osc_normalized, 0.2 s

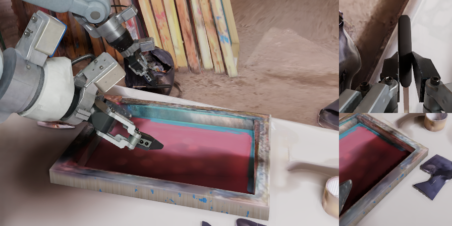R 292 -215 222, 79 11 -60, 12 -99 -2, 101. L 529 296 40, 52 -23 -82, -41 -91 0, 14. Camera 96 -715 558, 37 79 -49, 90 -43 0

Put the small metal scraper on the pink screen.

[0.000, 0.000, 0.000, 0.000, 0.000, 0.000, -1.00, -0.069, -0.099, 0.198, -0.010, 0.003, -0.114, 1.00]
